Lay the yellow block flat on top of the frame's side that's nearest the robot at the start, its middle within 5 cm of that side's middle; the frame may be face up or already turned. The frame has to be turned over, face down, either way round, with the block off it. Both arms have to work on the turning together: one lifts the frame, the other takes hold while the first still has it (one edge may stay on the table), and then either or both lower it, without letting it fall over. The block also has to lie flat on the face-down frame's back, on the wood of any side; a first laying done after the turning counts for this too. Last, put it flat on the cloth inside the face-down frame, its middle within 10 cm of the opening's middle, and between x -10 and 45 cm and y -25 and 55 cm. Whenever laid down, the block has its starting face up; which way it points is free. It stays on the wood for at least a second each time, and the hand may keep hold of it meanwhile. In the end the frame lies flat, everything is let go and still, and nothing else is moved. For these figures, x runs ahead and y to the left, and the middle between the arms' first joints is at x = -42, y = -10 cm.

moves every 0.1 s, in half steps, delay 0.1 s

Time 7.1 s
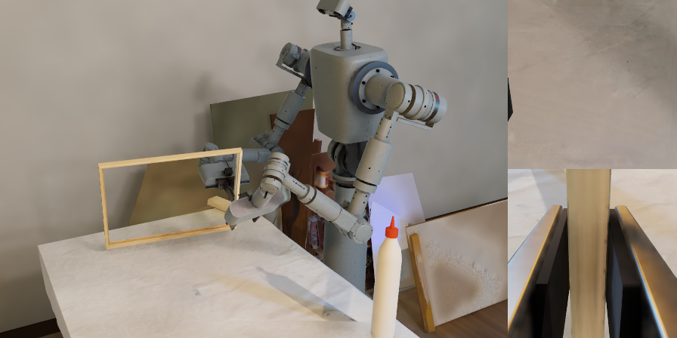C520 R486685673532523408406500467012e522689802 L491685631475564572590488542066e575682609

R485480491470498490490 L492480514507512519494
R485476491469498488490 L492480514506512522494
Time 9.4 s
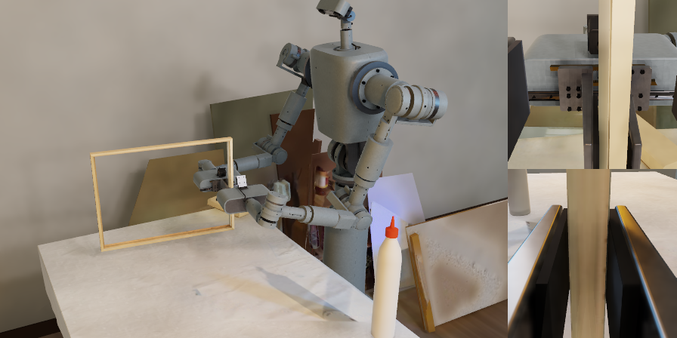C520 R482681671535500406406501465012e525689796 L482668668466500594594500534053e581687639

L494502520500500500494
L492500521500500500493e517506471
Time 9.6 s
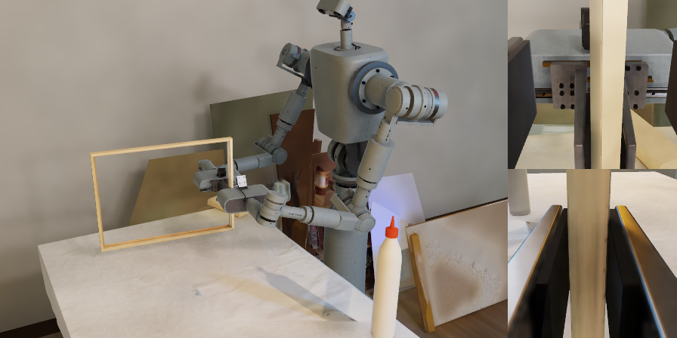C520 R482681671535500406406501465012e525689796 L482669670466500594594500534048e583688637

L493500523500500500494e521508459
L500506512497502499460
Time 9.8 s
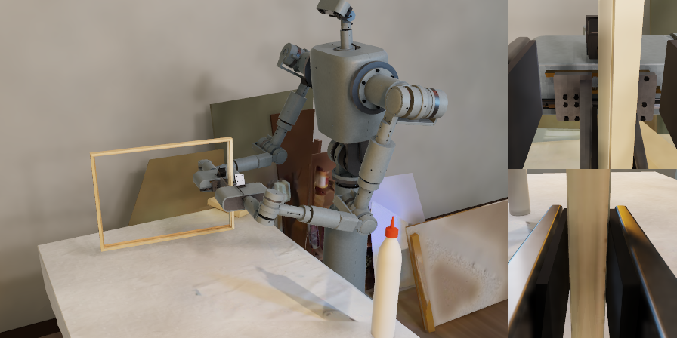C520 R482681671535500406406501465012e525689796 L481668672465500594594500535043e584689635

L502502503500502500460
L500500500500500500476
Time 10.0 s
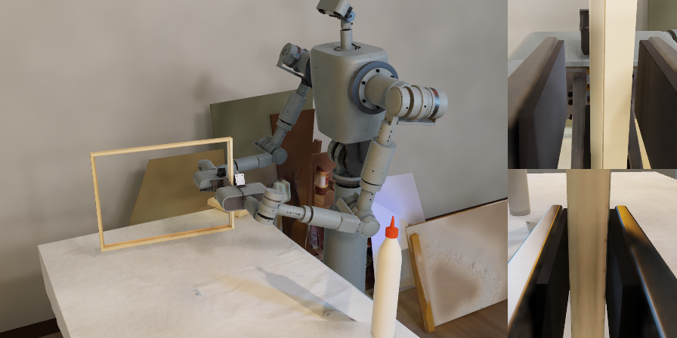C520 R482681671535500406406501465012e525689796 L481669673466501594594500534019e585689633

L500500500500500500489
L500500500500500500489
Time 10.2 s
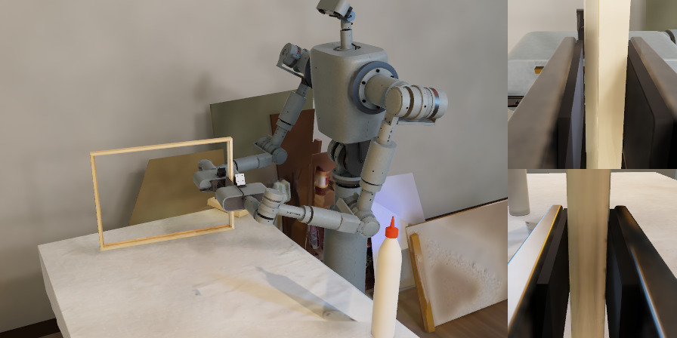C520 R482681671535500406406500465012e525689796 L481669673466501594594500534013e585689633

L500500500500500500489
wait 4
R500498500500500500515
R500500500500500500515
R500500500500500500507
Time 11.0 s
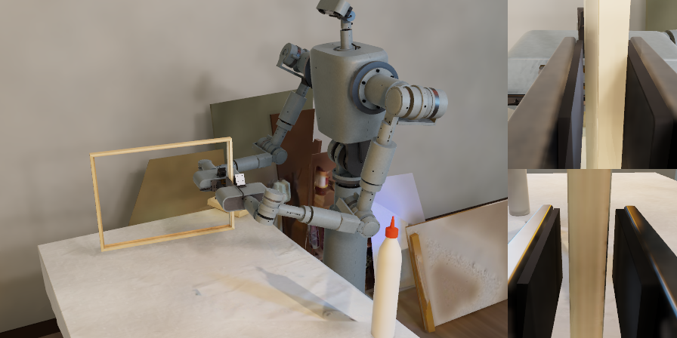C520 R482680671535500406406500465023e525689796 L481669673466501594594499534013e585689633

hold
hold
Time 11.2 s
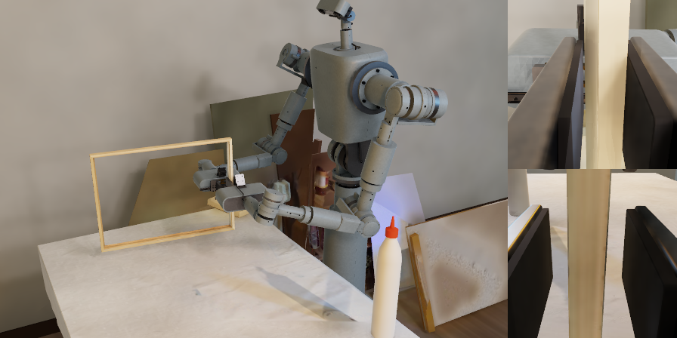C520 R482680671535500406406500465026e525689796 L481669673466501594594499534012e585689633

hold
R496500512500500500508
R492500521500500500508
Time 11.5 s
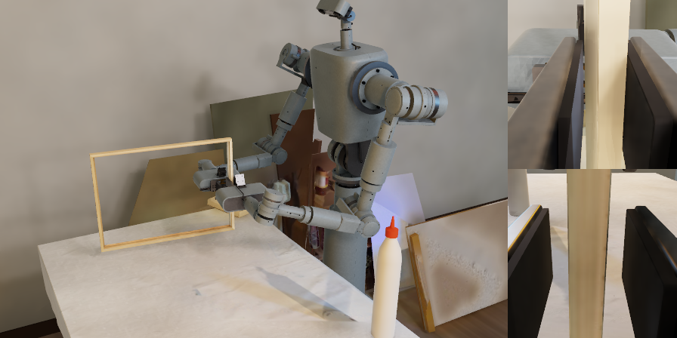C520 R482680671535500406406500465029e524689797 L481669673466501594594499534012e585689633

R490502525500500500511 Le513504468
R491502527500500500509 Le515504460
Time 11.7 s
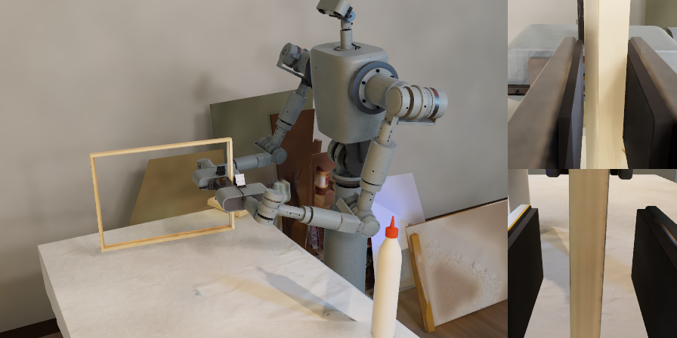C520 R481680673535500406406499465037e524689798 L481669673466500594594499534012e586689632

R492502526503500501511 L503506498497500499490
R492502526507500503508 L499502498496500498490
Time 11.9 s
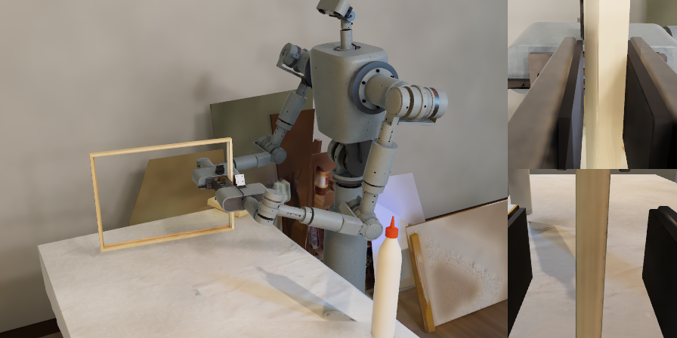C520 R481680676535500406406499465046e524689799 L481670673466501594594499534012e587689629

R492504526509498506510 L500500500493500497490
R492504526511496507508 L501500497491500496490e511500453
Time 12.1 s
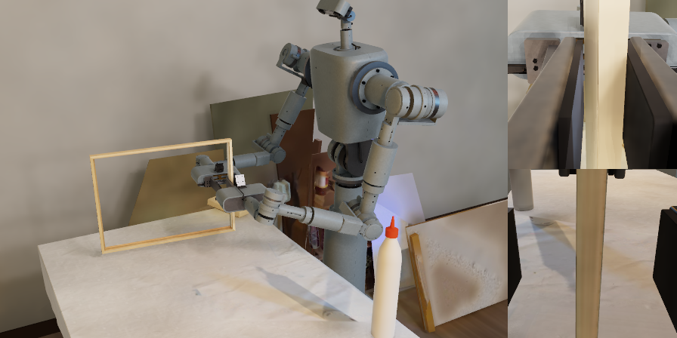C520 R480680680536504407407499464057e522689802 L481670673466504594594499534012e587689627

R492504529511494507511 L502504496485500495490e507498446
R492504529512494509509 L503508493480500494490
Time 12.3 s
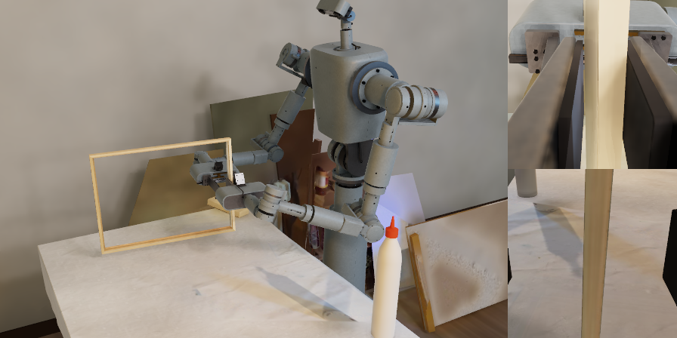C520 R479680682537507407407499463062e520689804 L481670673466507594594498534012e587689624

R492506526512496509511 L503508493479500492490
R494506525511496507509 L504508495476500491490
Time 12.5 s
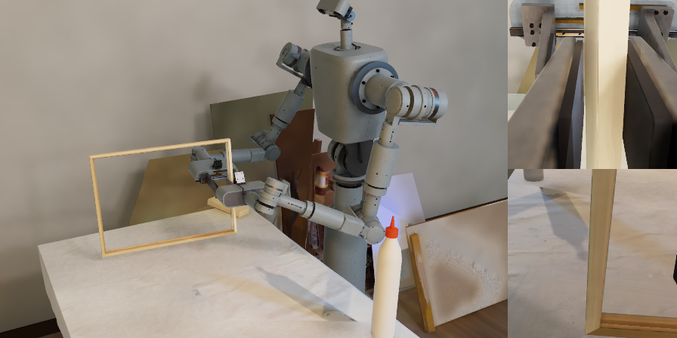C520 R478681686539514409408497461074e517688807 L482671672467517593594498534012e586689620

R493506528511494507506 L506514494470500490490
R493506528512494509500 L506518494468500489490
